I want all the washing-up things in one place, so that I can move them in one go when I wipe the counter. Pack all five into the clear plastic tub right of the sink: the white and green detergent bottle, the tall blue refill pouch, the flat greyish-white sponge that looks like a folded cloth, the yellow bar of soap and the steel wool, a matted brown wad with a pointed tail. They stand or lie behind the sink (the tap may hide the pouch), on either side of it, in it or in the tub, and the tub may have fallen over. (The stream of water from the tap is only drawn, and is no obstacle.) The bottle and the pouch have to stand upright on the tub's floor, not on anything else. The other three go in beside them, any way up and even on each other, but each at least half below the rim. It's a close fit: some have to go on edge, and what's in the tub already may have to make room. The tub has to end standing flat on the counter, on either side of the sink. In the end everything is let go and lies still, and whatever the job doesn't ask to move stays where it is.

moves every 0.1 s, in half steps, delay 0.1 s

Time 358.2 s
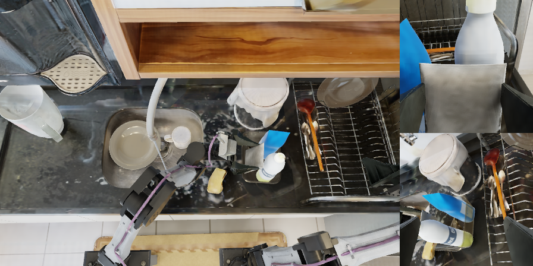C569 R610688305483525595585553501087 L545732322597478490491505401074

L503578503490500510490
L501572501491500508490
L501570501493500507490
L501574501491500508490
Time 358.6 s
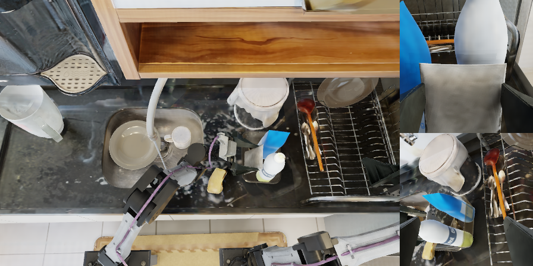C569 R610688305483525595585553501087 L546737323597479490491504400074

L501578501491500508490
L501576501491500508490
L501574501491500508490
L501568501490500510490
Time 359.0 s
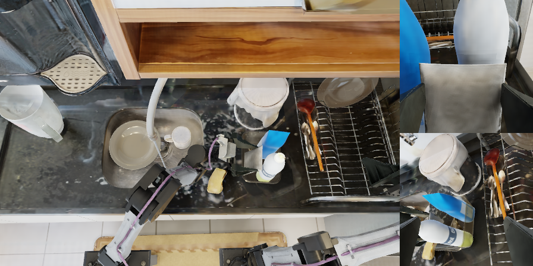C569 R610688305483525595585553501087 L546740323597479491491504400074

L501562501491500508490
L500558500491500508490
L500556500491500508490
L500556500491500508490
L500556500491500508490
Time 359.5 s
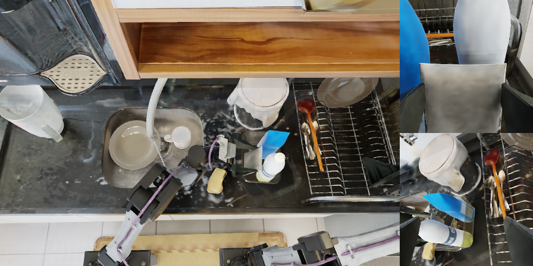C569 R610688305483525595585553501087 L546742323597479491492504400074

L500550500493500507490
L497536500494502506490
L496522498
L496510498
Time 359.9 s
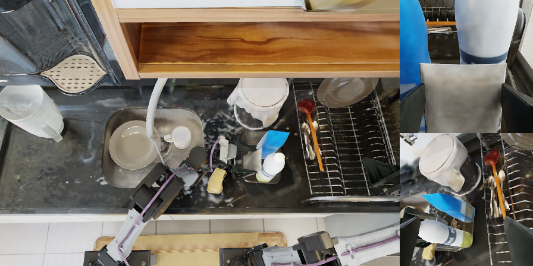C569 R610688305483525595585553501087 L546747323598481492492500400074

L496506498
L499504499
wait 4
L499500499500500500514
L499500499500500500514
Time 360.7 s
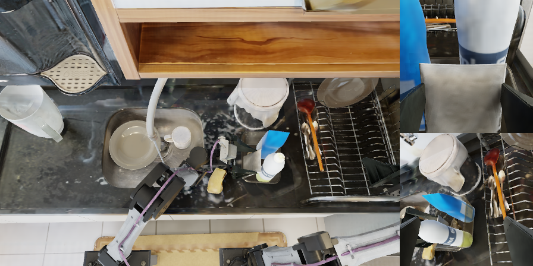C569 R610688305483525595585553501087 L546748323598481492492500400074

L499500499500500500512
hold
L500496503
L500496503
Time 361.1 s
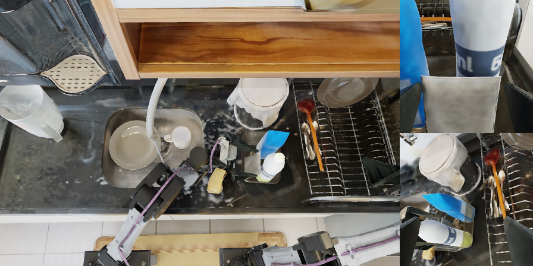C569 R610688305483525595585553501087 L546749322598482490490500401086

L474472505
L450446509
L436428509497492503500
L438412507496488504500
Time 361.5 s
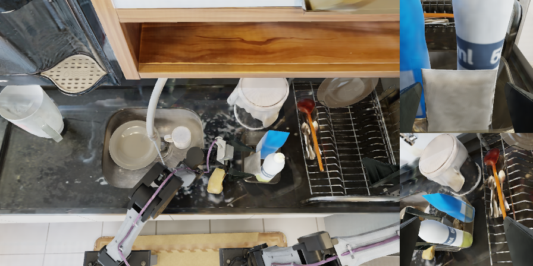C569 R610688305483525595585553501087 L544749322598483492491499400086

L453416498494482508500
L463432494491474511500
L469452494490466515500
L472460497493460515500
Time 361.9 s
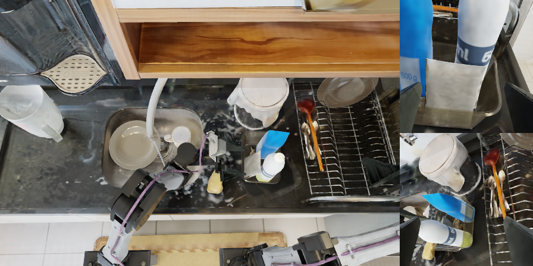C569 R610688305483525595585553501087 L534743321600494502501485401086

L475466494495458518500
L478472488495460518500
L476480484495460521500
L473488484494460523500
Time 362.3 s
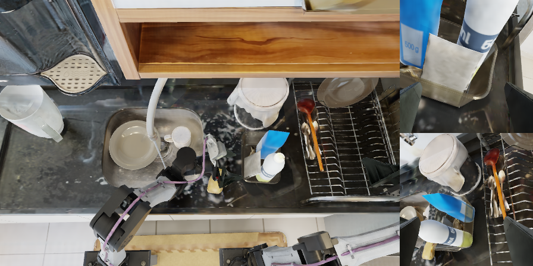C569 R610688305483525595585553501087 L529743318598510519521474406086

L471494478495460524500
L469498477495460524500
L464504474495460527500
L461508474495458527500
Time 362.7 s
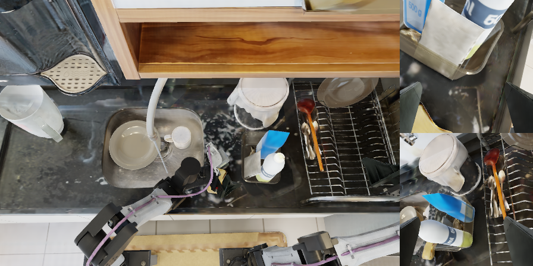C569 R610688305483525595585553501087 L525748311590529533541471413086

L460510472495458527500
L457512472494458528500
L454514472494456528500
L453512471495456527500
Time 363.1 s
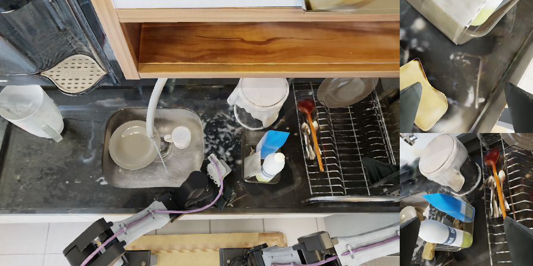C569 R610688305483525595585553501087 L520753304578546542557474422086

L452510474498454527500
L455506479501456524500
L468494492503464514500
L476482501505464511500
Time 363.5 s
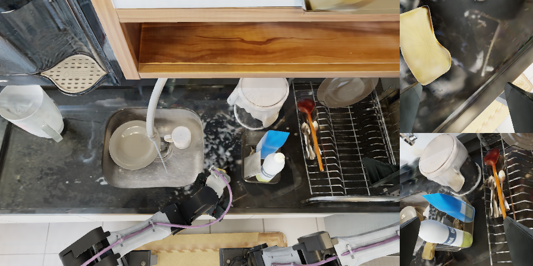C569 R610688305483525595585553501087 L512761295557565551575485436086

L482478501505466509500
L491472503507468507500
L501466510508474500500
L503472511507472502500
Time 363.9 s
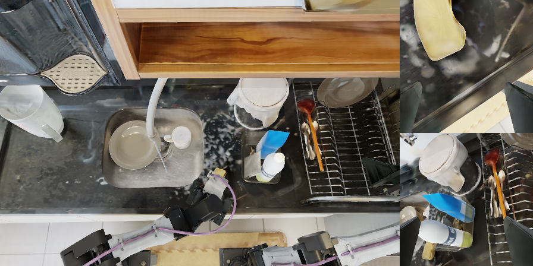C569 R610688305483525595585553501087 L508763292543571557584492447086

L500482508504470507500
L500488506503468509500
L504482510506474503500
L507482513506468503500
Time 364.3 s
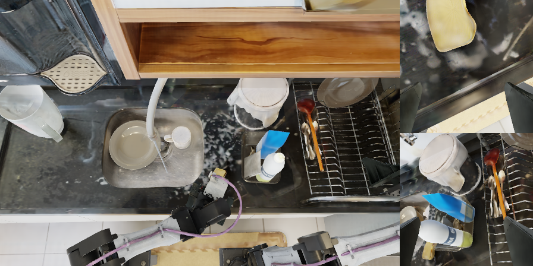C569 R610688305483525595585553501087 L506764291530574560590498457086

L507486516504462507500
L510484516506468503500
L512480516507478496500
L510474513509486495500
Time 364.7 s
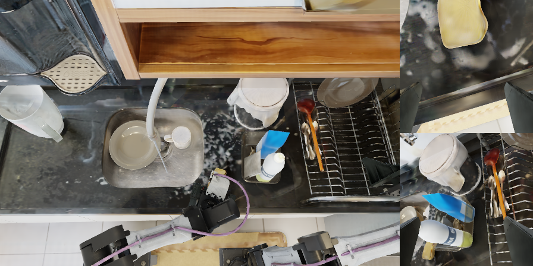C569 R610688305483525595585553501087 L506766292517577561595504468086

L508474511509492495500
L507478510509494497500
L507478507509496497500
L507480507507498499500
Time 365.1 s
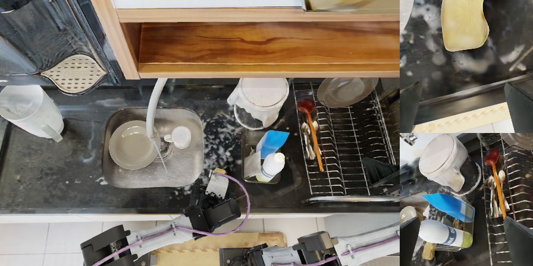C569 R610688305483525595585553501087 L506765292516576563596502473086

L504488504
L500492503
hold
hold
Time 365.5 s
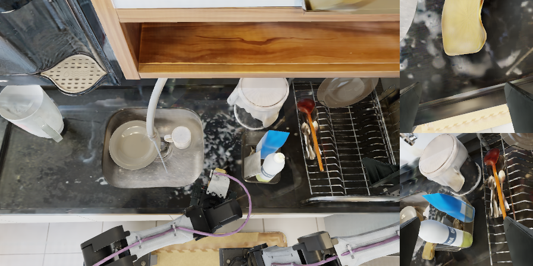C569 R610688305483525595585553501087 L507763293515574565597503474086

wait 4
L504514513
L508530528
L508544540
L496560540496500507500
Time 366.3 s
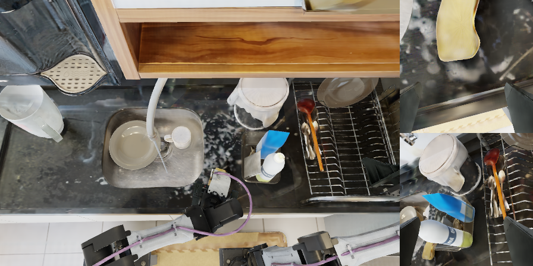C569 R610688305483525595585553501087 L509763296518572567597500475086

L492554530494502508500
L494548520494504506500
L497544517494504506500
L493540510494504506500
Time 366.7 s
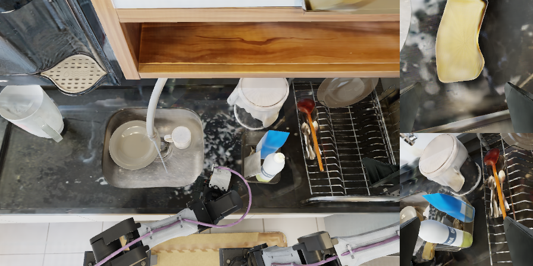C569 R610688305483525595585553501087 L510768301517572567597500476086

L490542510493504507500
L493536510493502504500
L490538507494502506500
L490538504494502506500
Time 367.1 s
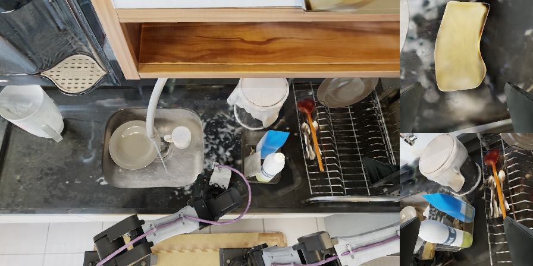C569 R610688305483525595585553501087 L510771303516573567597501475086

L490538501496502504500
L487540501494502506500
L484544498493502507500
L480546497493502507500
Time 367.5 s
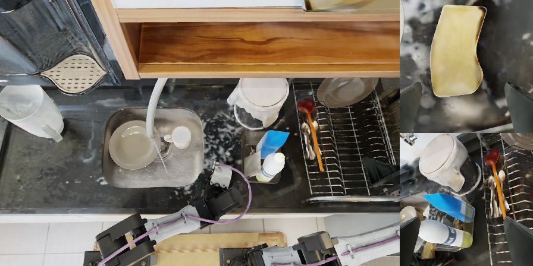C569 R610688305483525595585553501087 L511772303517572567597500475086

L480542497493502507500
L479538495493502507500
L479538495493502507460
L479538495491502508460
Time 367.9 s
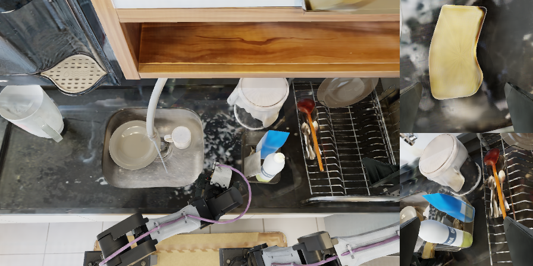C569 R610688305483525595585553501087 L511772304518572568597500475078

L479536495491502508460
L480532494493502507460
L482532493493502507460
L482532493493502507460
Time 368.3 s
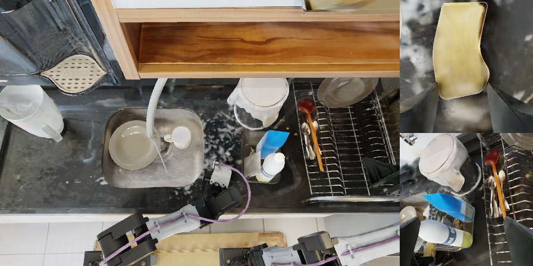C569 R610688305483525595585553501087 L511773304518572567597500475050

L480532491493502507490
L482532490493502507490
L482532490491500508490
L482532490491500508490
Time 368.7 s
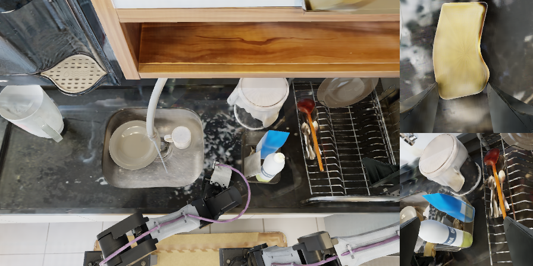C569 R610688305483525595585553501087 L511773304518571568597500474050

L482532490493500507490
L482530490493500507490
L482532490491500508490
L482532490491500508490
L482530490493500507490
L487506493494500503490
L492482497497498497490
L496458498
L503432503
L520412512492492486490
L538394522487486469490
L552384534484476454490
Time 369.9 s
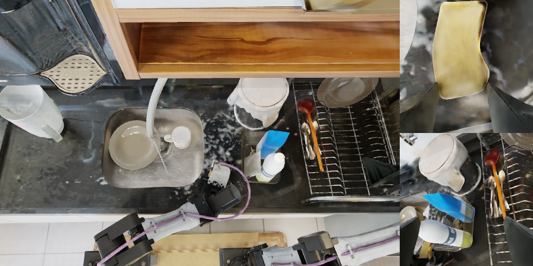C569 R610688305483525595585553501087 L507771303512578562597505475050

L554382534481472449490
L556386532478468449490
L555390531477468447490
L557396534476466449490
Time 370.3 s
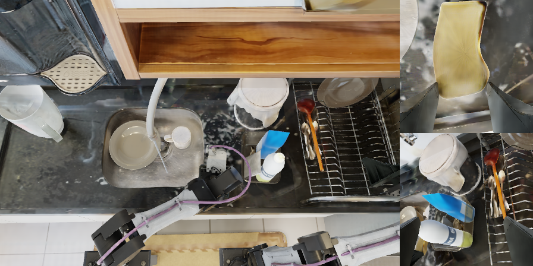C569 R610688305483525595585553501087 L511760307515584553599488490049

L552406534474466453490
L550416535473468454490
L549424534471468456490
L547424535470468457490
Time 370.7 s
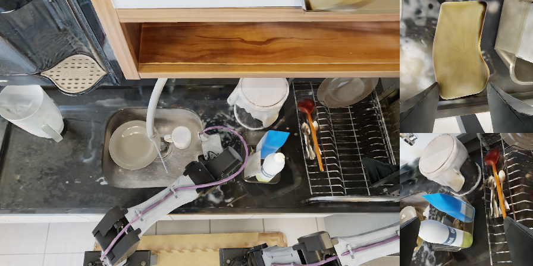C569 R610688305483525595585553501087 L515749312523587544595470510049

L550420535470470454490
L550418535470470454490
L549416534470472454490
L549418534468472455490
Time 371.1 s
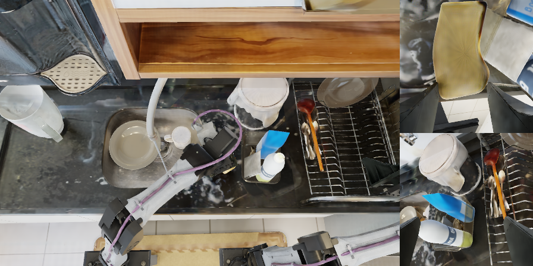C569 R610688305483525595585553501087 L519742318531589533586459531049

L547420532467474454490
L549422531467476454490
L547422529464476454490
L548424526463478455490
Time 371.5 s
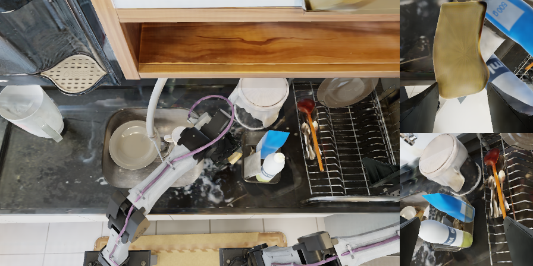C569 R610688305483525595585553501087 L524735324542588523572452551049

L548428524463480455490
L548434524461480457490
L545440521460480458490
L545450521457480461490
